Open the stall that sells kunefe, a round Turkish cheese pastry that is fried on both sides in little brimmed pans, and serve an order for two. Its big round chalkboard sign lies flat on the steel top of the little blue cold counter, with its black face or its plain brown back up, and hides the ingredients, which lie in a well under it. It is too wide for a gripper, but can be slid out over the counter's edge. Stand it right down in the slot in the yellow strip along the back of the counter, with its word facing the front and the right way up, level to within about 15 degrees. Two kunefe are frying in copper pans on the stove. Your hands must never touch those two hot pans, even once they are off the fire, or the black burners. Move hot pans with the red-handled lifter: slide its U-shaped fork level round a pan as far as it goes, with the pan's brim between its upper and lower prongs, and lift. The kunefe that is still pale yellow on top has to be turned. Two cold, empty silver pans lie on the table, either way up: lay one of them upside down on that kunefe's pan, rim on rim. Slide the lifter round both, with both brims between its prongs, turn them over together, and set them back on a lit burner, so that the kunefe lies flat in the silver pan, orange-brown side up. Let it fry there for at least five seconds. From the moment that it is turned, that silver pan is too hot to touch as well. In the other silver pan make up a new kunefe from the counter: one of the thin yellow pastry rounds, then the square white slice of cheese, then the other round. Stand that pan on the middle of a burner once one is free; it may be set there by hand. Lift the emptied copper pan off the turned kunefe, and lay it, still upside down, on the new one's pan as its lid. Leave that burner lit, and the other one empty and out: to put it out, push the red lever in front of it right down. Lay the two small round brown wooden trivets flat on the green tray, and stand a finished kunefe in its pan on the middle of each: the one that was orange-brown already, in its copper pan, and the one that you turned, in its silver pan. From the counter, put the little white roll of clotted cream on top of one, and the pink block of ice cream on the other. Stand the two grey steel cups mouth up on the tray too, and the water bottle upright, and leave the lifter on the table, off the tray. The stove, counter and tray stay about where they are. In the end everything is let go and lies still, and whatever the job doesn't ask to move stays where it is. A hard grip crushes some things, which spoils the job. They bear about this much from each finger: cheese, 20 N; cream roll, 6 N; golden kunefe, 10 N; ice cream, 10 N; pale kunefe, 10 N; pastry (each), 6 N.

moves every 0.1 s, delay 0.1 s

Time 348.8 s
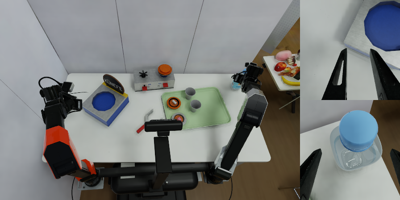C558 R650710425531558576593499463089 L416691369507570571599500489029

R502507507
R501504505
R499501503500500501460
R499501501500500501460
R499500500500500500460
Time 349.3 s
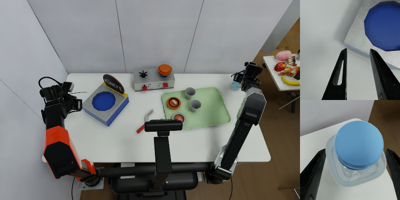C558 R651712428531558575593499462059 L416691369507570571599500489029

R499500500500500500477
R499500500500500500480
R499499500500500500480
R499499500500500500480
R499491500
R500483500
R500476501
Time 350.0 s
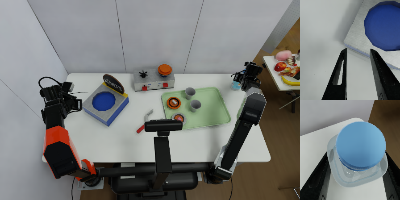C558 R651712427530561573593499462056 L416691369507570571599500489029

R500469503
R501470504505500498490
R501475504506500498490
R500482503504499498490
R500483503504499498490
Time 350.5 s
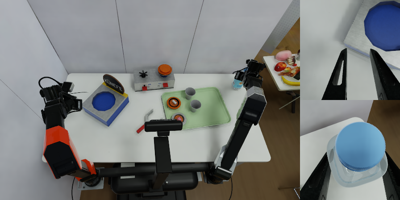C558 R650709427530563572592500462056 L416691369507570571599500489029

R500483503504499498490
R500484503505500498490
R500486503504500498490
R500490501
R500496500
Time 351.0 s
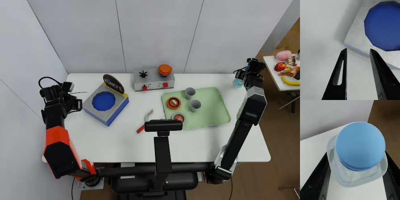C558 R651705427531559574592499462056 L416691369507570571599500489029

hold
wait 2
R486501494500497500490
R472501487500494500490
R463500484500493500490
R472498489500495500490
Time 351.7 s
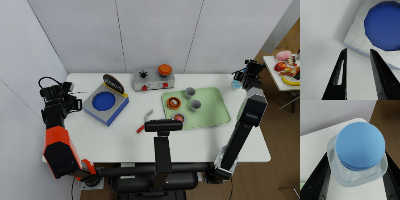C558 R643706423527560576594499467056 L416691369507570571599500489029

R474498489500495500490
R471501487500494500490
R465502483500493500490
R472500489500494500490
R473500489500494500490
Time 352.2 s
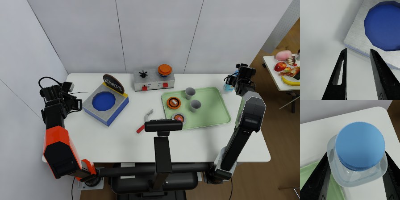C558 R629706417520560578597499476056 L416691369507570571599500489029

R471501487500494500490
R465503483500493500490
R473501489500495500490
R474501489500495500490
R471502488500494500490
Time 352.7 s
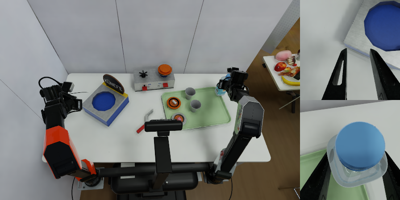C558 R617706411513560579599499484056 L416691369507570571599500489029

R467503485500493500490
R474502489500495500490
R481504492500497500490
R485507494500497500490
R485509494500497500490
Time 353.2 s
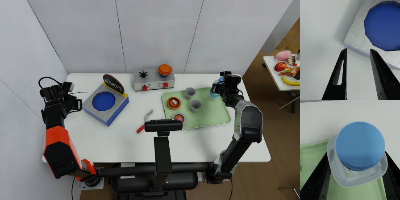C558 R606707405507560580600499492056 L416691369507570571599500489029

R488508495
R492505497
R497505499500499500490
R499507500
R499509501
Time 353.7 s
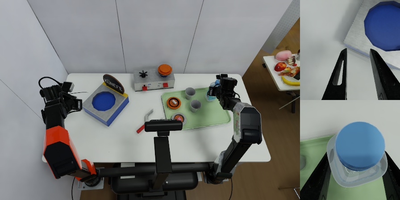C558 R603709404505559580600499494056 L416691369507570571599500489029

R499511501
R500512501
R499511500
R499508500499500500523
R499507500498500501523
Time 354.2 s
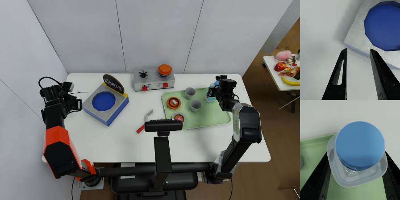C558 R603711404505558581600499494060 L416691369507570571599500489029

R499508499498499501517
R499512498496500500500
R500514497495500500500
R500515497495500501500
R499512498496500501500
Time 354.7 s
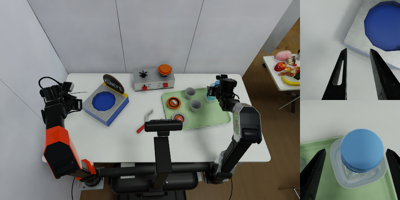C558 R603710404505557582600499494077 L416691369507570571599500489029

R500508499
R500505499
R500502499
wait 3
R499492488
R498483476
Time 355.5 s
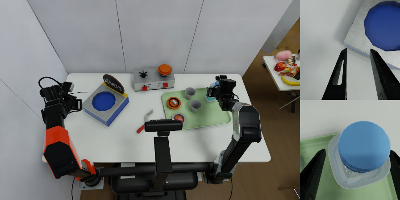C558 R602713403505560580600499494077 L416691369507570571599500489029

R498472468
R498465467502499500500
R497463465500498500512
R498460463499498499512
R498456464500497499507
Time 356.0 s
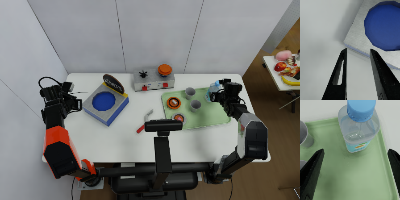C558 R601700386503564577600500496088 L416691369507570571599500489029

R498455463500497500500
R499457463500498500500
R499457463500498499500
R500471478
R501484493
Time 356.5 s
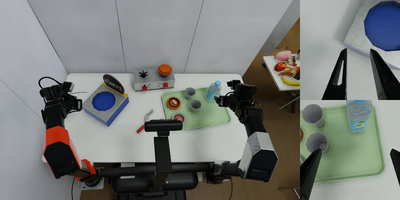C558 R600682370500565576600499501089 L416691369507570571599500489029

R500497499
R500500500
hold
hold
hold
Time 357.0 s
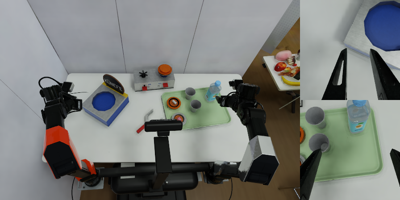C558 R600682370500565576600499501089 L416691369507570571599500489029

hold
hold
hold
hold
hold
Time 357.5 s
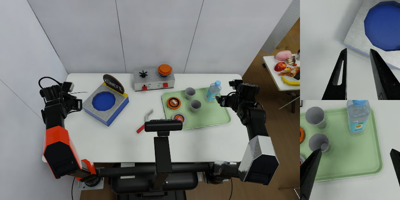C558 R600682370500565576600499501089 L416691369507570571599500489029

hold
hold
hold
hold
hold
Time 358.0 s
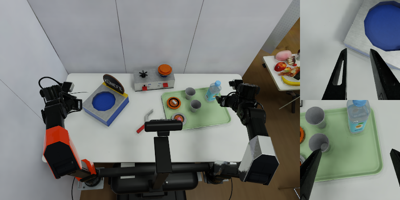C558 R600682370500565576600499501089 L416691369507570571599500489029

done
